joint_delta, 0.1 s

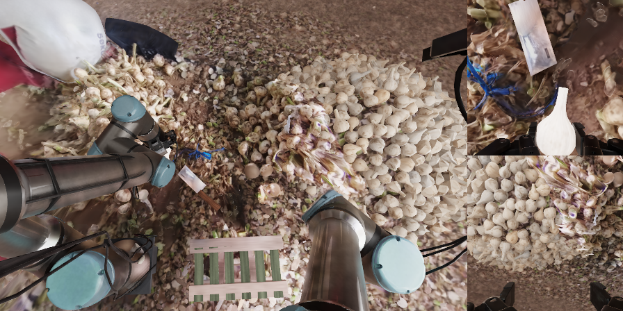R joints 44 -127 110 -95 -70 -42, 376 -413 565, 49 0 -87, 0 100 0, 88. L joints 60 -73 138 -156 -90 -57, 403 268 96, 1 0 -100, -45 90 -1, 45. Camera 82 -5 893, 33 0 -94, -5 -100 -2

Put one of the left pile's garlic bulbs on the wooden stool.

L342423520561501383459
